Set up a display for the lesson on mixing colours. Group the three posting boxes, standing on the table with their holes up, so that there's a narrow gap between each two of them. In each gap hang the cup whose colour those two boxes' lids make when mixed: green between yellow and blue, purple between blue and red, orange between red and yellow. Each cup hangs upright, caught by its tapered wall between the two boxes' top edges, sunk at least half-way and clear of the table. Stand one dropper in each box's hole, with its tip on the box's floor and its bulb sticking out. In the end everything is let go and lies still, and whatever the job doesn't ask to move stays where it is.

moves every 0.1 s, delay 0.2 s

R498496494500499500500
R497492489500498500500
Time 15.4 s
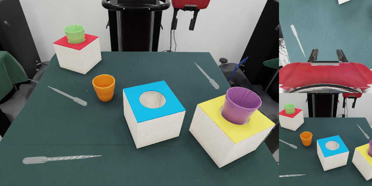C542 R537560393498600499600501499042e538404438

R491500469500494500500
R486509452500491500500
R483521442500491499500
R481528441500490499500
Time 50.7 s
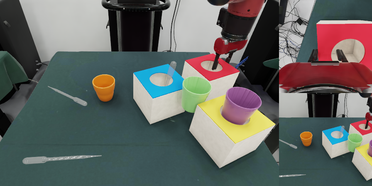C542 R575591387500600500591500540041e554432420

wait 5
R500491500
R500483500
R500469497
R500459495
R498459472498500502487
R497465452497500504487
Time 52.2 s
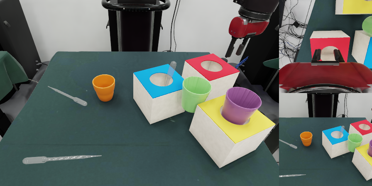C542 R573570369494600498591506540030e554424426

R497497431496499506500
R497502434496500505500
R498508455497500503500
R499513474499500502500
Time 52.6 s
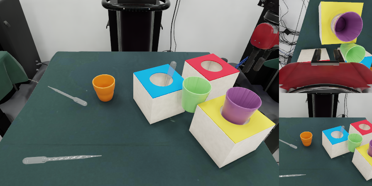C542 R571566341485599494590516540030e557436419

R498510490
R500505496
hold
hold
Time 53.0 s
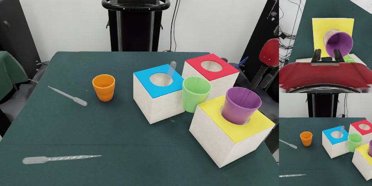C542 R571569332483598493590518540030e558445415

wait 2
R499505499
R498510499
R497515499
R497518499
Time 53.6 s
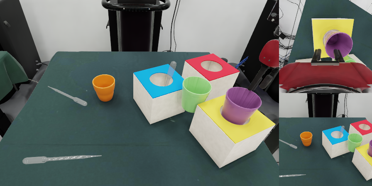C542 R570570331483598493590519540030e558446414

R496516498
R496514499
R497508499499500500471
R498504499499500500471
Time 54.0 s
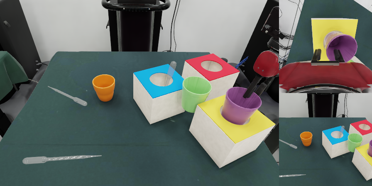C542 R570576331483598493589519540030e558449413

R498501500500500500486
hold
hold
hold
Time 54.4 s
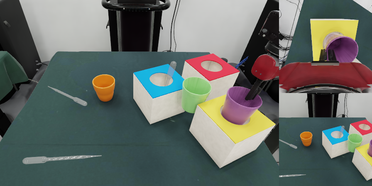C542 R569577331483598492589519541003e558450412

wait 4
R501497500
R501494500
R501484501
R502476500
R501465501500499500499
